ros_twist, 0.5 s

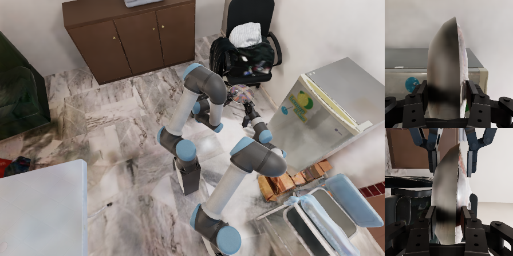R 498 400 100, 15 98 -11, 2 11 99, 26. L 456 483 99, 100 -7 0, 0 0 100, 40. Camera -158 -186 1177, 20 45 -87, 91 -41 0

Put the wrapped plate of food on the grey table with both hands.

right_twist: {linear: {x: -0.057, y: 0.081, z: 0.047}, angular: {x: 0.00, y: 0.00, z: 0.11}}
right_gripper: {position: 0.016}
left_twist: {linear: {x: -0.066, y: 0.078, z: 0.046}, angular: {x: 0.00, y: -0.01, z: 0.11}}
left_gripper: {position: 0.000}
